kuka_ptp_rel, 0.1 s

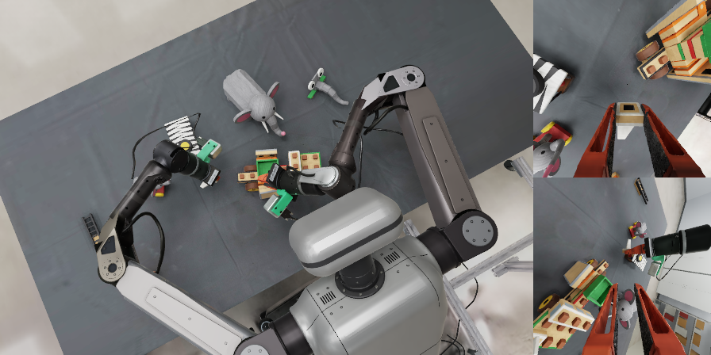R joints 41 163 -35 -46 -84 6, 334 41 255, 47 52 -71, 64 35 69, 21. L joints -33 147 -85 -6 75 1, 449 158 125, -14 -27 -95, -86 -45 25, 31. Camera 151 139 1281, 18 -10 -98, -49 -87 0

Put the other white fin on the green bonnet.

R: GRIP(20.9)
L: PTP_REL {A1 -0.29, A2 0.12, A3 0.25, A4 -0.52, A5 -0.08, A6 -1.97}
L: GRIP(18.2)
